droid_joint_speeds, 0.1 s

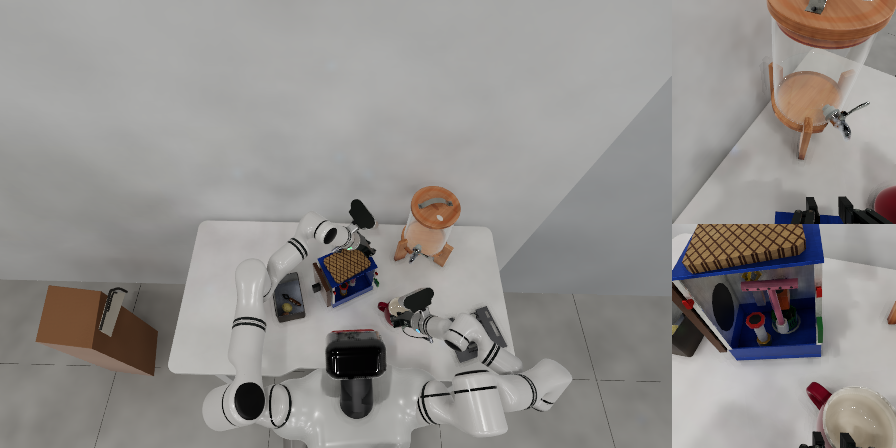R joints 5 82 -127 -121 36 55 31, 295 -162 113, 40 32 -86, 40 -90 -15, 19. L joints -87 -98 132 42 -93 -57 19, 486 -79 235, 25 -46 -85, -87 -48 0, 25. Camera -93 44 1396, 50 -1 -87, -3 -100 0

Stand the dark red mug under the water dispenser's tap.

[0.06, 0.11, -0.10, 0.36, 0.04, -0.30, -0.22, 0.51, 0.00, 0.00, 0.00, 0.00, 0.00, 0.00, 0.00, 0.58]
